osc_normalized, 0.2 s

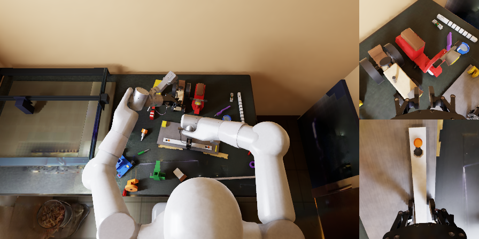R 437 4 27, -3 0 -100, -98 18 3, 27. L 617 63 161, 37 -63 -68, -75 -63 18, 17. Camera 36 52 1191, 42 0 -91, 0 -100 0

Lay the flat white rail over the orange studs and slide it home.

[-0.003, 0.003, 0.161, 0.000, 0.000, 0.000, 0.26, -0.100, 0.088, -0.013, 0.030, -0.029, 0.171, 0.02]
